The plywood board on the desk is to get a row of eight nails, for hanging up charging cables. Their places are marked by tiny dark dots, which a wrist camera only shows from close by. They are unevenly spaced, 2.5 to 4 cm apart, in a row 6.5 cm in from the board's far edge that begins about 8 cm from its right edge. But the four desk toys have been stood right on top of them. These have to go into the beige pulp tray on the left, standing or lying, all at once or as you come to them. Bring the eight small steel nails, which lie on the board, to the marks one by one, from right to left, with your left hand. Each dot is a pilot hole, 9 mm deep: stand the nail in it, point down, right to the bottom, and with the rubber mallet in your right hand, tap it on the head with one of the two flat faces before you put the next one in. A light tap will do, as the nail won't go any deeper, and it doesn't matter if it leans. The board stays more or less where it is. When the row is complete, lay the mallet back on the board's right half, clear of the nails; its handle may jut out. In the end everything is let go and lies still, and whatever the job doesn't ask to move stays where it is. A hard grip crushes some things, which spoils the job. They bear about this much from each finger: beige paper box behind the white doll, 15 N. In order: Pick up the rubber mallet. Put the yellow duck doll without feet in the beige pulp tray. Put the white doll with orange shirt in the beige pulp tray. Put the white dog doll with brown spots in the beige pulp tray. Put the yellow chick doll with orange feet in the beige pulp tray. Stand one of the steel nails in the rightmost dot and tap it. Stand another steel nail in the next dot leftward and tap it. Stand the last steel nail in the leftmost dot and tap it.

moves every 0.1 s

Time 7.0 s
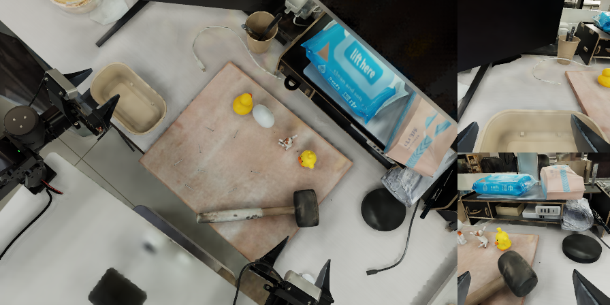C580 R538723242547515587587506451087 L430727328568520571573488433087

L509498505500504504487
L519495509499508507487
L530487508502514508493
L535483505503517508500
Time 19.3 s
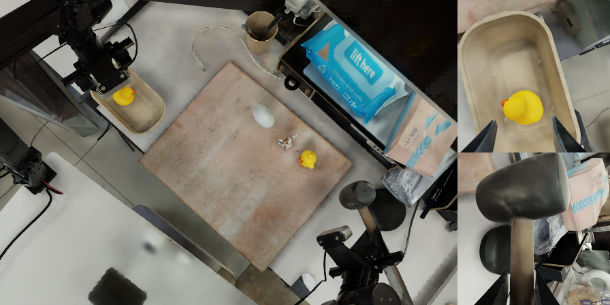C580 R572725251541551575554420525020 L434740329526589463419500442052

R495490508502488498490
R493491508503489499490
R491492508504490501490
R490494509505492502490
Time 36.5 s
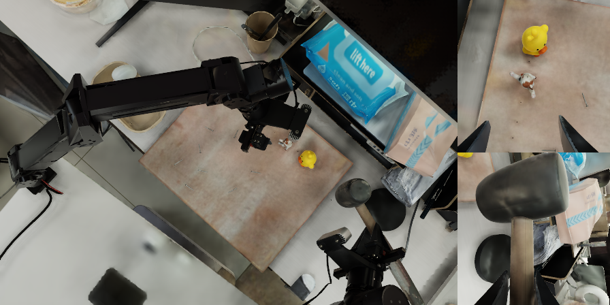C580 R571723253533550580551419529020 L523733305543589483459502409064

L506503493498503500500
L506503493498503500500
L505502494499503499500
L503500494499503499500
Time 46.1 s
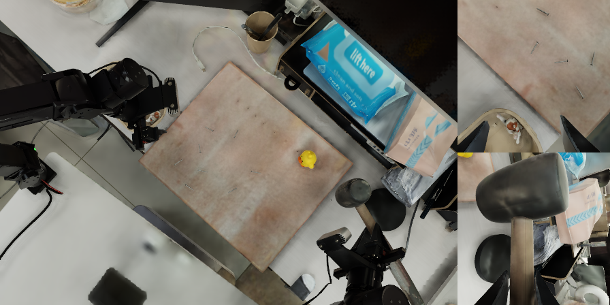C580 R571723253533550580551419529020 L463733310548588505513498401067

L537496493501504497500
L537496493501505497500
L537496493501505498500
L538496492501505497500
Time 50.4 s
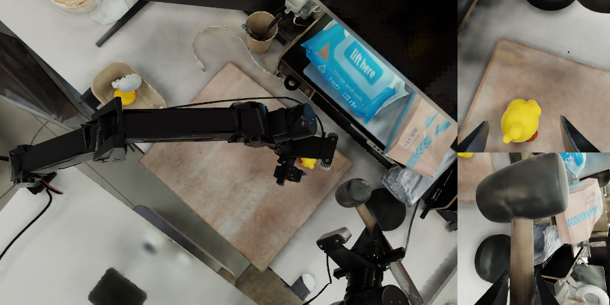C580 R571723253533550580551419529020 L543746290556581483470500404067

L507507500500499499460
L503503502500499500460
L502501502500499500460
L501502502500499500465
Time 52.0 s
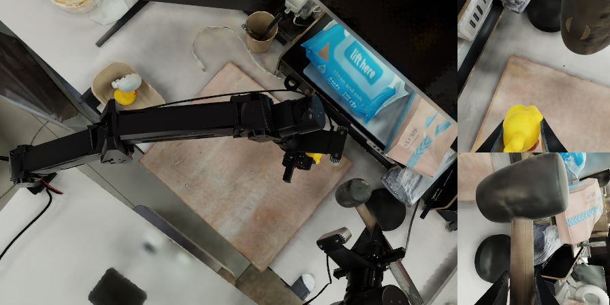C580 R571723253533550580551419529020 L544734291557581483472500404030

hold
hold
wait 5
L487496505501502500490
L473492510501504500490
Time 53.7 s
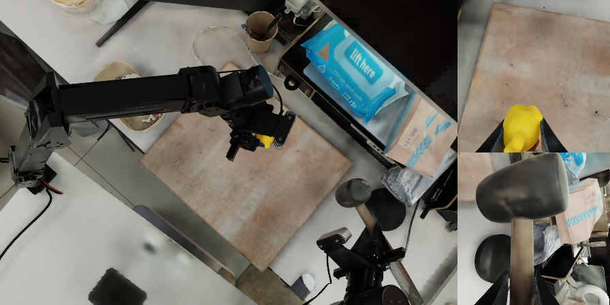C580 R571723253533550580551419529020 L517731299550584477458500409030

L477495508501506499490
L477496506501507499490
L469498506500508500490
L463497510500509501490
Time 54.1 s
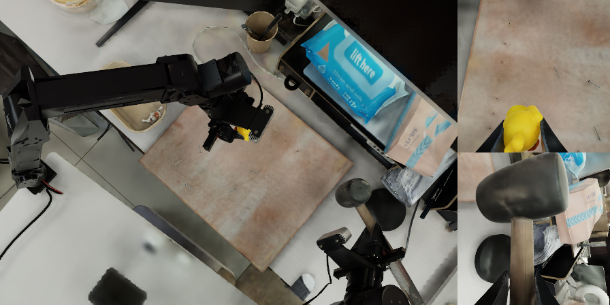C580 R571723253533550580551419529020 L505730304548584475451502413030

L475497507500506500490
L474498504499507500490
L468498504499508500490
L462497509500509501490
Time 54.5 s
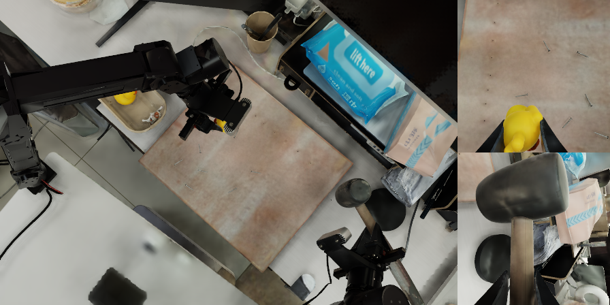C580 R571723253533550580551419529020 L494729307545585473445502416030

L474498506500507501490
L474499503499507501490
L468499505498508501490
L461498508499508501490
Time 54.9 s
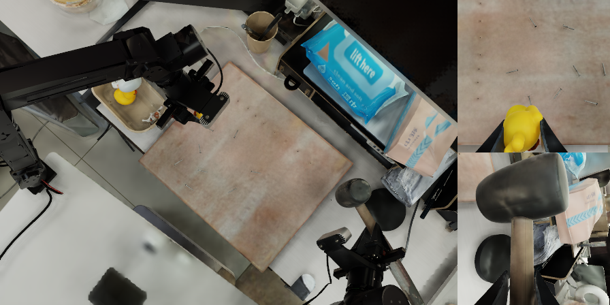C580 R571723253533550580551419529020 L485729310542586471440502420030

L473498504499507500490
L474498502499507500490
L469499504498508500490
L461498508499508501490
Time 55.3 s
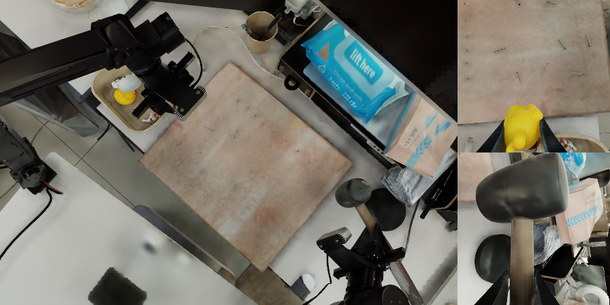C580 R571723253533550580551419529020 L472728315539587469434503425028

L473498503499507501490
L473499502498507501474
L468501504498508501474
L461501507498508501474
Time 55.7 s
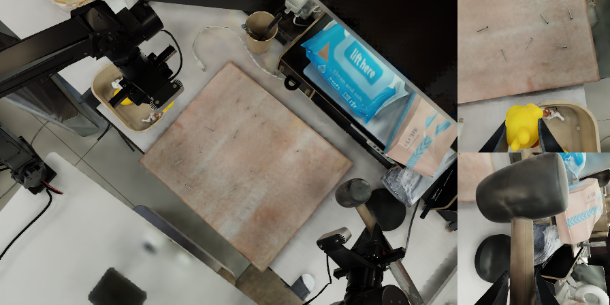C580 R571723253533550580551419529020 L460728319535588467428502430026

L473500502498507501490
L474504501499508501490
L469510503499509501490
L467512505499508501490
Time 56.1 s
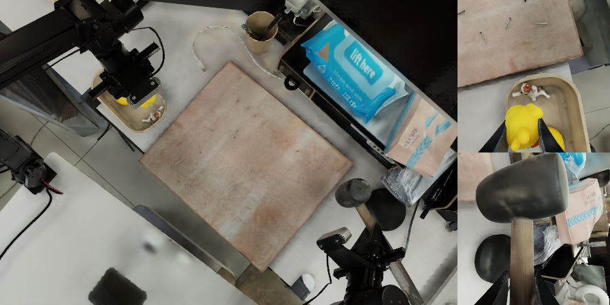C580 R571723253533550580551419529020 L450731321531588464423502437026

L477518502499508501490
L486523499500508501490
L494527497499506501490
L498528497499503501490
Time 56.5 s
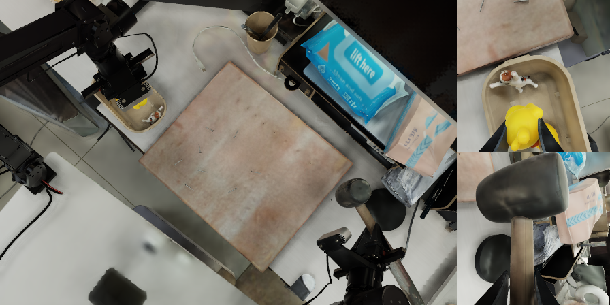C580 R571723253533550580551419529020 L445739322527589463418501443026

L499526496
L500524497
L500520497
L499517497
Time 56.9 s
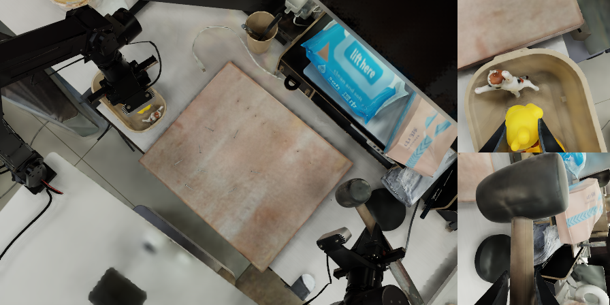C580 R571723253533550580551419529020 L446748322527589463418502443026

L498510496
L497504496
L498502496498500501522
L498502496498500501522
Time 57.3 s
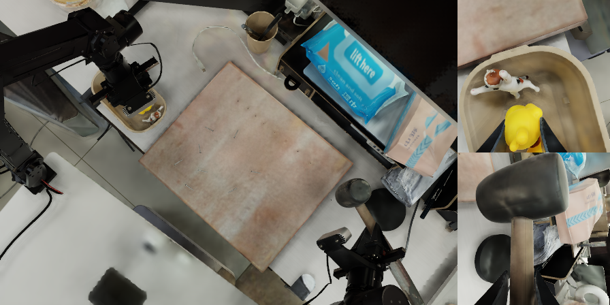C580 R571723253533550580551419529020 L446749322527589464418502444037

L497502496497500501517
L497502495497500501500
L497492497
L497482500
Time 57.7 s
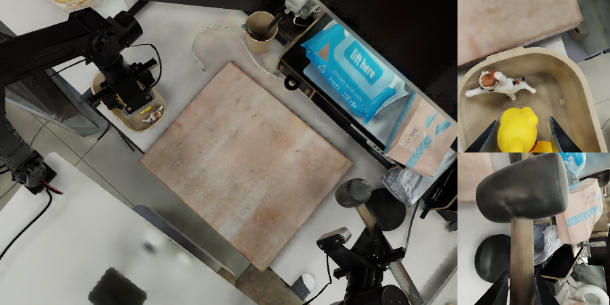C580 R571723253533550580551419529020 L445748321526589462418500443047

L497464503
L496451504
L496466501
L496487497
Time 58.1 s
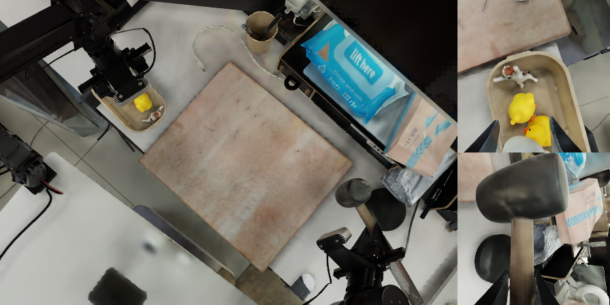C580 R571723253533550580551419529020 L444735324527589463418501443047

L498499497
hold
hold
hold
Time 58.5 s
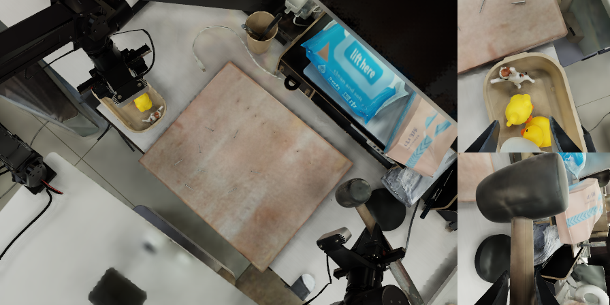C580 R571723253533550580551419529020 L444735323526589462417500444047

L505496496499495502466
L509492494498490505466
L511492493497484508479
L510495494496481510500
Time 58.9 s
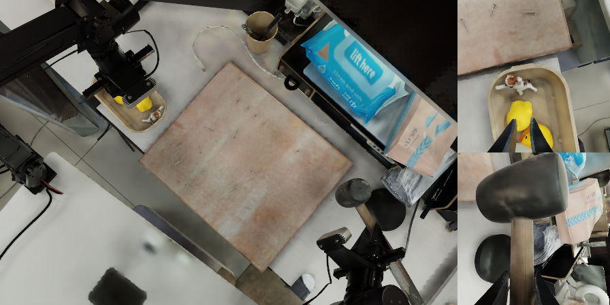C580 R571723253533550580551419529020 L447733320526589462425493434013

L510498495497480512500
L511500496497479512500
L512502495498479512500
L512503495498479512500
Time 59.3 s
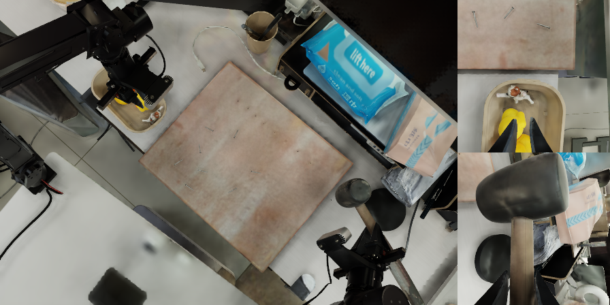C580 R571723253533550580551419529020 L451733317522590463446480419013

L514503496499479511500
L514503496499478511500
L514503496499478510500
L514503496499478510500
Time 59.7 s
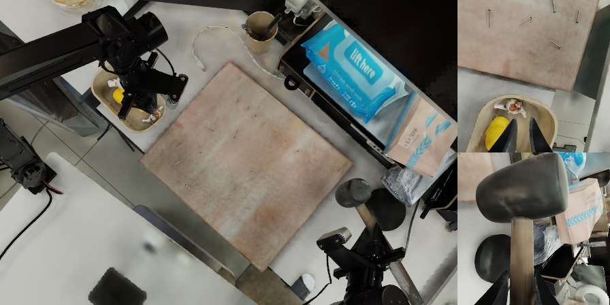C580 R571723253533550580551419529020 L456734314519592465471471409013

L514503497500478510500
L514503497500478510500
L514503497500478509500
L514504496500478509500
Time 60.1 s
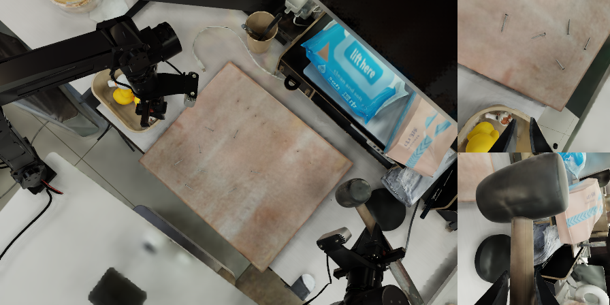C580 R571723253533550580551419529020 L461735311516593467499467406013

L515504496501477509500
L515503497501477508500
L515503497501477508500
L515503497501477508500
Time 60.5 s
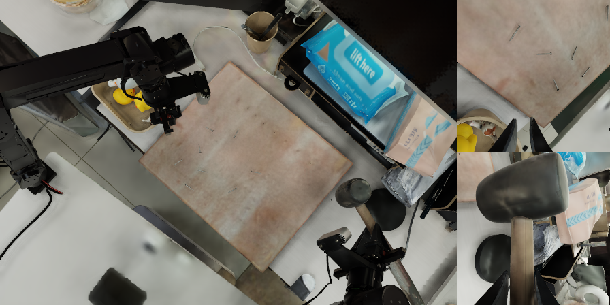C580 R571723253533550580551419529020 L466736308514594470528467410013

L515503497501477507500
L515503497501477507500
L516503497502477507500
L516503497502477507500
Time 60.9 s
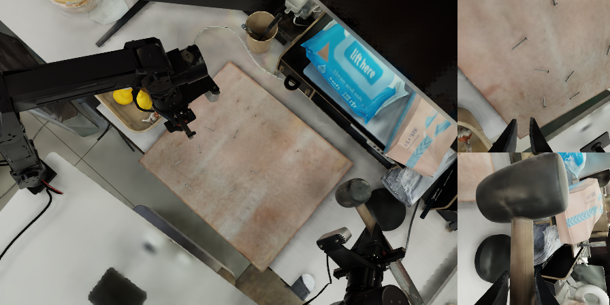C580 R571723253533550580551419529020 L471737305513595472551469420013

L515503497502477506500
L515503497502477506500
L516503497502477506500
L516503497502477505500
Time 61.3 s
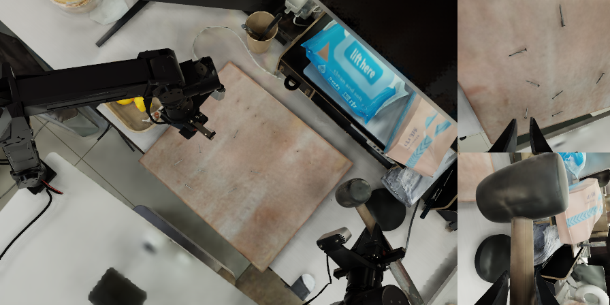C580 R571723253533550580551419529020 L476738302512596475573475437013

L516502497502476505500
L516502497502476505500
L516503497502476504500
L516503497502476504500
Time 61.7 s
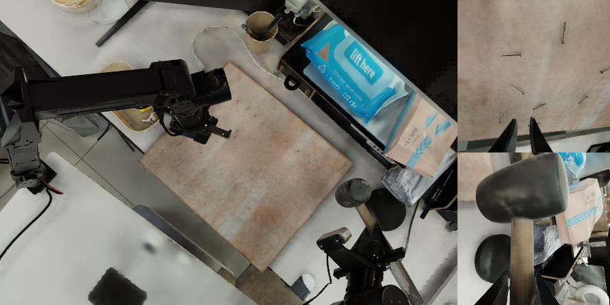C580 R571723253533550580551419529020 L481739299512597477589480460013

L516502497502476504500
L516502497502476504500
L516503497502476503500
L516503497502476503500
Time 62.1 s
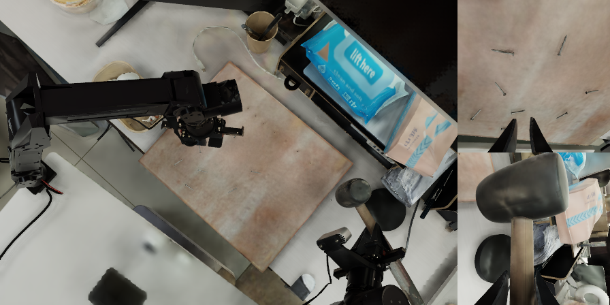C580 R571723253533550580551419529020 L487740296512597481599486491013

L516502497502476503500
L516502497502476503500
L516502497501476502500
L515502497501476502500
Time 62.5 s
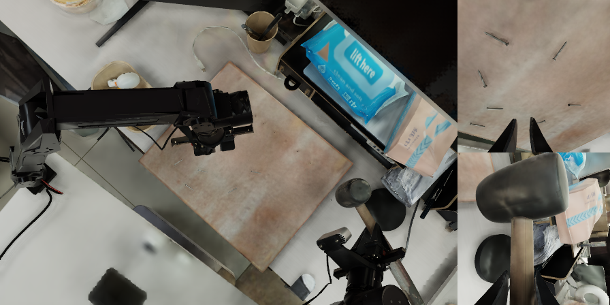C580 R571723253533550580551419529020 L492741293512598483598491519013

L516502497502476502500
L516502497502476502500
L516502497501476501500
L516502497501476501500
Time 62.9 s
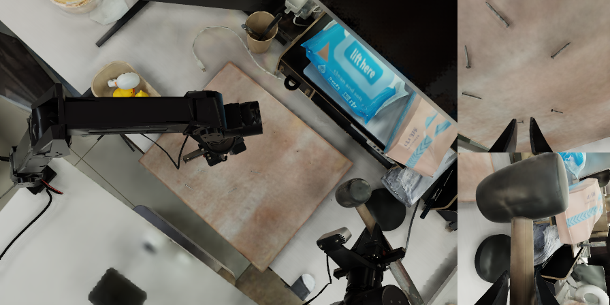C580 R571723253533550580551419529020 L498742290513598486589494545013

L516502497501476501500
L516502496501476501500
L516503496501475500500
L515503496501475500500
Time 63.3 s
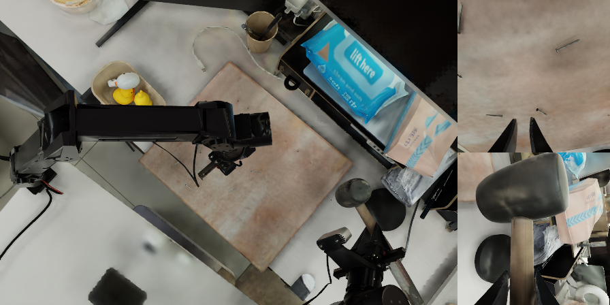C580 R571723253533550580551419529020 L502744288515598488575497566013

L516503497501476500500
L516502497500476500500
L515503497500476500500
L515504496500476499500
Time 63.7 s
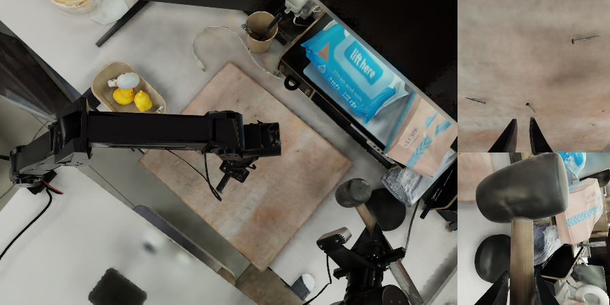C580 R571723253533550580551419529020 L508745285516598490553499585013

L514505497500476499500
L514504498500477499500
L510502500500484498500
L507503501501489498500
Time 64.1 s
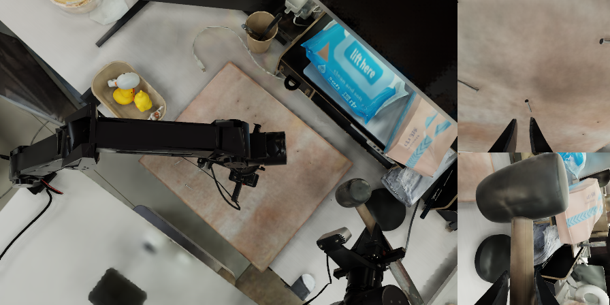C580 R571723253533550580551419529020 L511747283518598493529502596013

L507504501501492499500
L507505501501492499500
L506506501502492499500
L507505501502492498500
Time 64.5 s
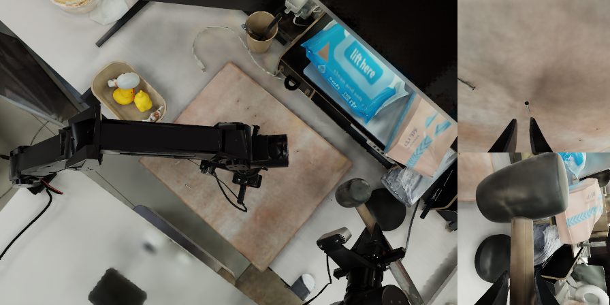C580 R571723253533550580551419529020 L513749283519598493522503598013

L505504501502495498500
L503503502502497499500
L503500503
L503499503
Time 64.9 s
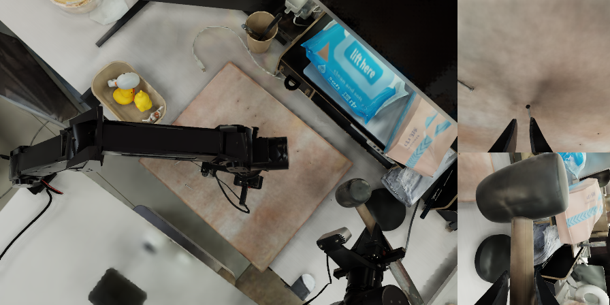C580 R571723253533550580551419529020 L513751282519598494519503598013

L503499503
L503499503
L502499502
L502499501
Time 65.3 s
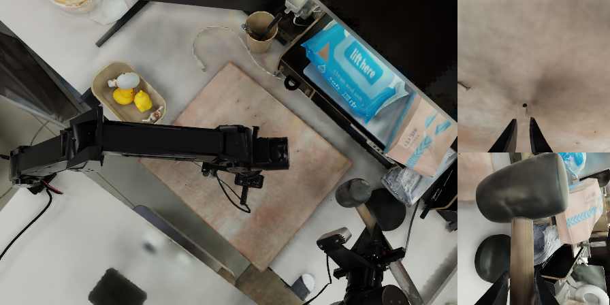C580 R571723253533550580551419529020 L514751283520598496518501598013

hold
hold
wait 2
L501505501
L501509502500501500500
